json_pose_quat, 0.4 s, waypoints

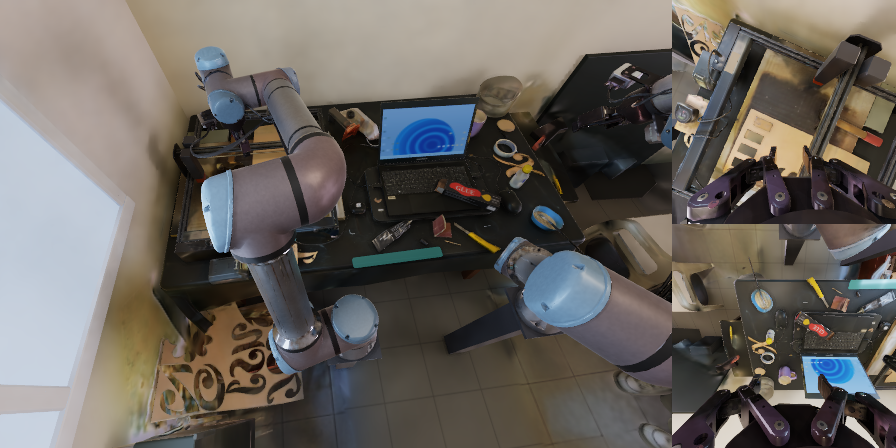R 370 -360 414, 48 1 -88, 1 100 2, 88. L 589 593 219, 0 0 -100, 92 39 0, 44. Camera -154 377 952, 50 -7 -87, -12 -99 1
{"right": {"position": [0.370, -0.360, 0.414], "rotation": [0.245, 0.009, 0.969, 0.007], "gripper": 0.088}, "left": {"position": [0.589, 0.593, 0.219], "rotation": [0.001, 0.551, 0.835, 0.000], "gripper": 0.044}}

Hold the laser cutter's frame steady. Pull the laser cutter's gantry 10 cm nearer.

{"left": {"position": [0.649, 0.597, 0.220], "rotation": [0.002, 0.708, 0.706, 0.001]}}
